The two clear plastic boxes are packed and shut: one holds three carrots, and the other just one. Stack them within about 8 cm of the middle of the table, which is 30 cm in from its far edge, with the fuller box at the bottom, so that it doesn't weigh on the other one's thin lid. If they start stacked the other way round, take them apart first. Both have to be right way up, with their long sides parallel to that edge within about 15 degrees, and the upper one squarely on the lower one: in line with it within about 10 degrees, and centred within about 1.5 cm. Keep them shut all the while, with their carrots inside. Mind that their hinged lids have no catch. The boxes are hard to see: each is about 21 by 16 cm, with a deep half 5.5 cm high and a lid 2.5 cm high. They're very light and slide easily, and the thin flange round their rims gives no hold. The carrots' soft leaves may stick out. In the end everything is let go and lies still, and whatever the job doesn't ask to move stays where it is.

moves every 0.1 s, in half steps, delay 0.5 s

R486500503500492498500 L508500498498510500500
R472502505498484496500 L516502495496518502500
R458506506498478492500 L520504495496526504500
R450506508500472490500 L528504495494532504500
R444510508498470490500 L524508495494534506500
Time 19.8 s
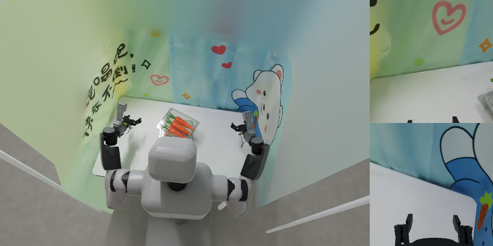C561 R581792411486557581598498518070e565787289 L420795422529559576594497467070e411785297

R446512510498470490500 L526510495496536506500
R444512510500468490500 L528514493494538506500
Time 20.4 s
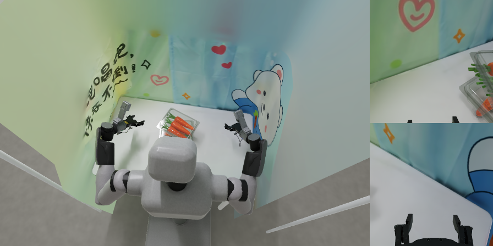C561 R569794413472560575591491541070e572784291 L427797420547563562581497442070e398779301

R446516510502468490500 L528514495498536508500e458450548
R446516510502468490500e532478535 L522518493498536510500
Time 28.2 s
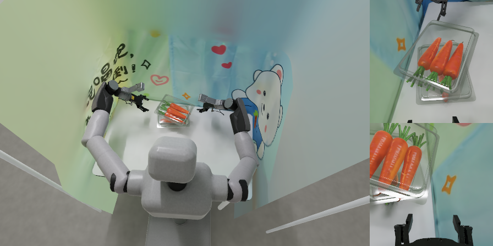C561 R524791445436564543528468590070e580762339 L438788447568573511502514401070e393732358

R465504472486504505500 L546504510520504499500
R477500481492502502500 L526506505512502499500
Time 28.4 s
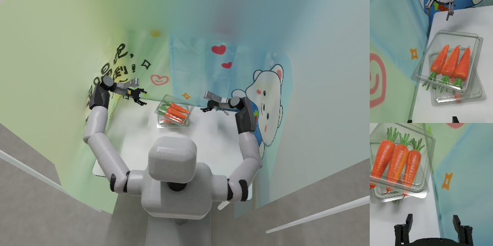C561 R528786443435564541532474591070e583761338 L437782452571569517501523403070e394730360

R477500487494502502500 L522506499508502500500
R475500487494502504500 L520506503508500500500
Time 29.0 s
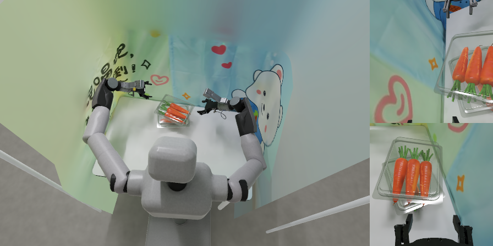C561 R522783434432564535540493591070e586761336 L446778461573560532499548412070e394730359

R486498493496500502500 L510506500504500500500
R484498493 L512506501504500500500
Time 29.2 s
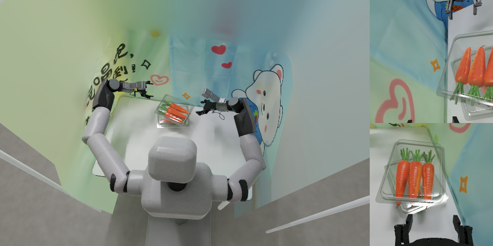C561 R519783433431564534541496591070e586761335 L448778462573559534499550414070e393730359

R484498493498500502500 L512506499504500500500
R490500494e508492500 L508506500
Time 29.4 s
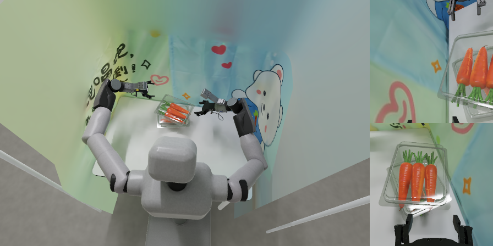C561 R518783432431564533541497591070e587760335 L450778462573559535499553415070e393731359

R494500496e510490500 L502506496
L498506498
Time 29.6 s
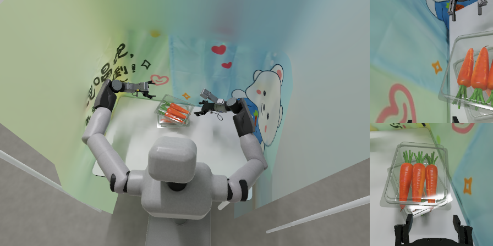C561 R517783431431564533542498591070e587760335 L451778462573558536499554416070e393731359

L498506500
L500506500
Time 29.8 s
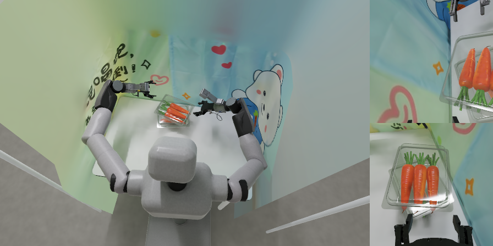C561 R516783431431564533542499591070e587760336 L452778463573557537499555417070e393731358

L500506498
hold
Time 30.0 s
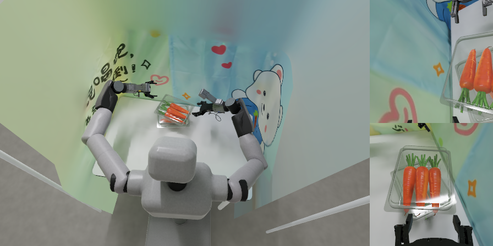C561 R515783430430564532542501591070e587759336 L453778463573557537499556417070e393731358

hold
hold
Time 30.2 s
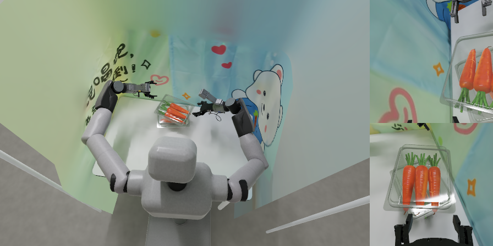C561 R515783430430564532542500591070e588759336 L453778463573557537499556417070e392731358

hold
L496498502504494498500
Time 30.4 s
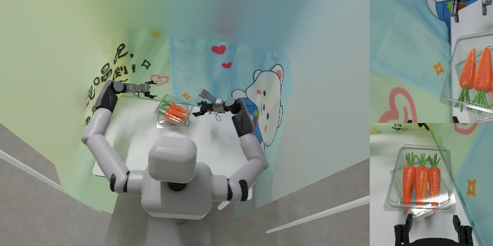C561 R515783430430564532542500591070e588759336 L453778463573557538499556417070e392731358

R500502500500502500500 L494496502510488494500
L494498498516486491500
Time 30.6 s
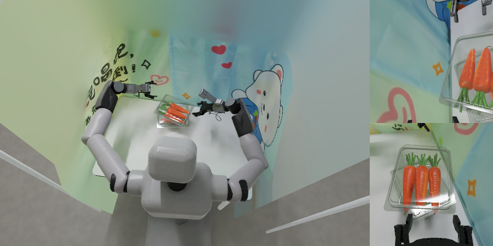C561 R515783430430564532542500591070e588759336 L453778462573557537499556417070e392732358

R500504498 L494500496518484489500
R500530500 L498530494508490494500
R500558500 L500560492
R500576500 L504570496
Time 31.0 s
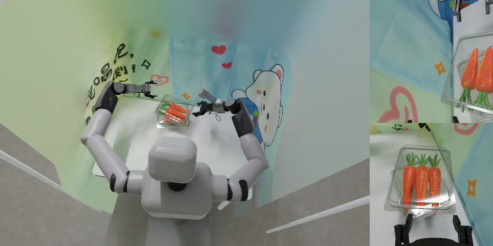C561 R515783430430564532542500591070e588759336 L453778463573555541503558418070e391732357

R498578498 L502574498
R494566500 L506562496
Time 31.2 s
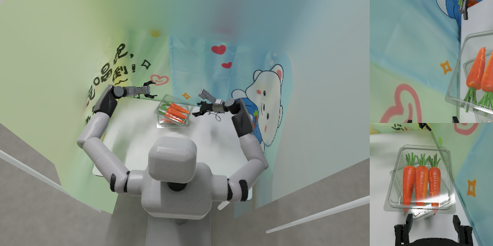C561 R515783430430564533542500591070e588759335 L452778464572549549510563423070e387733353

R488556503 L512554493
R482536507 L518532491
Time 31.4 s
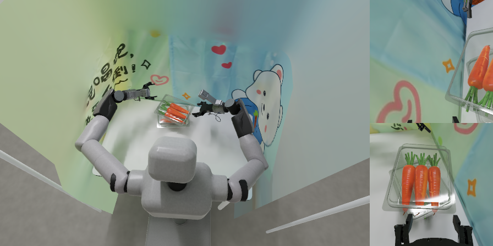C561 R515788430430563533542499591070e587761334 L452783463571547552513564425070e386736352

R478522509 L521518487
R478508509 L522504489e498512492
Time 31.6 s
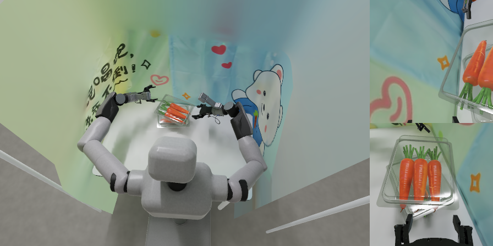C561 R515795431430564533542499591070e586763333 L452790463571547552513564425070e388738352

R480502509 L520502489e498512492
R486494509 L514490493
